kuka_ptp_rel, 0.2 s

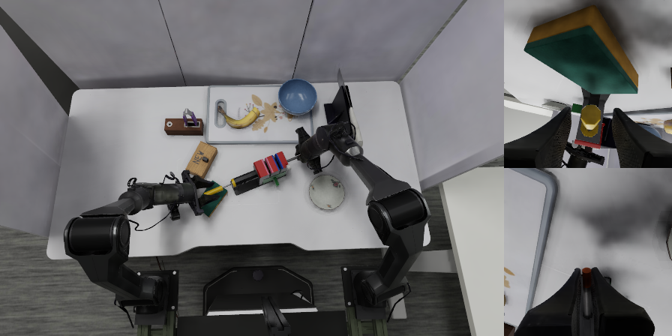R joints 20 116 -80 11 48 81, 387 -136 68, 12 20 -97, -92 -36 -18, 8. L joints 2 107 -36 -84 50 -42, 280 145 63, 18 -76 -63, 92 36 -16, 40. Camera 59 30 998, 30 -1 -95, -2 -100 0

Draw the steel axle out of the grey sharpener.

R: PTP_REL {A1 0.09, A2 -0.05, A3 0.09, A4 -0.01, A5 -0.05, A6 0.09}
R: GRIP(0.0)
L: PTP_REL {A1 3.76, A2 -3.33, A3 -0.42, A4 6.48, A5 1.98, A6 -2.20}
L: GRIP(39.9)
